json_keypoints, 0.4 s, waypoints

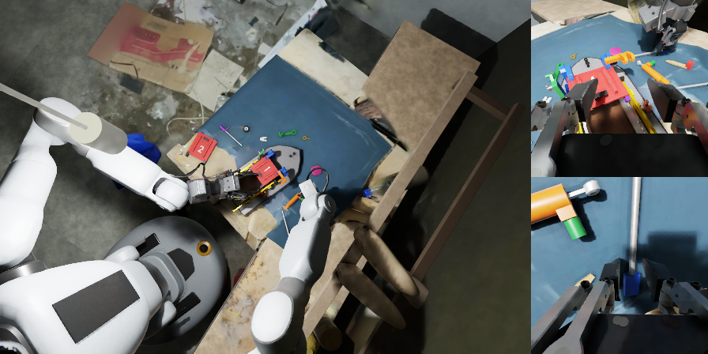R 663 -133 9, 24 -5 -97, 95 -17 24, 29. L 503 66 121, 81 -37 -46, -43 -90 -2, 62. Camera 463 -40 1087, 8 11 -99, 81 -59 0
{"right": {"points": [633.9, -126.9, 125.9, 639.3, -128.5, 3.5, 685.9, -136.9, 15.4]}, "left": {"points": [406.1, 110.7, 176.2, 485.3, 29.1, 120.3, 520.4, 102.7, 122.2]}}

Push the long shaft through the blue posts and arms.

{"right": {"points": [638.9, -128.6, 124.0, 645.0, -130.1, 1.8, 690.5, -138.5, 13.5]}, "left": {"points": [406.1, 110.7, 176.1, 485.4, 29.4, 120.2, 520.3, 102.4, 122.1]}}
